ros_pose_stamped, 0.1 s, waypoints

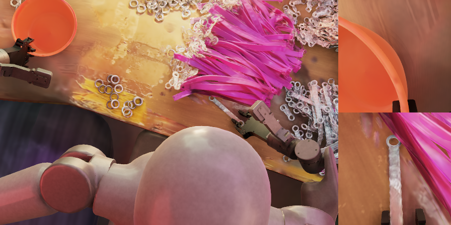R 269 -113 15, 31 66 -68, 90 -43 0, 28. L 275 554 84, 48 -6 -87, -87 11 -48, 8. Camera 70 60 1047, 15 4 -99, 28 -96 0
right_pose: {position: {x: 0.2687, y: -0.1129, z: 0.0153}, orientation: {x: -0.775, y: -0.490, z: -0.337, w: 0.214}}
right_gripper: {position: 0.0278}
left_pose: {position: {x: 0.2747, y: 0.5541, z: 0.0844}, orientation: {x: -0.641, y: 0.725, z: -0.188, w: 0.165}}
left_gripper: {position: 0.0079}

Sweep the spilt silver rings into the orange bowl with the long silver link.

right_pose: {position: {x: 0.2653, y: -0.1060, z: 0.0161}, orientation: {x: -0.777, y: -0.487, z: -0.338, w: 0.211}}
right_gripper: {position: 0.0265}
left_pose: {position: {x: 0.2474, y: 0.5423, z: 0.0860}, orientation: {x: -0.641, y: 0.725, z: -0.190, w: 0.164}}
left_gripper: {position: 0.0000}
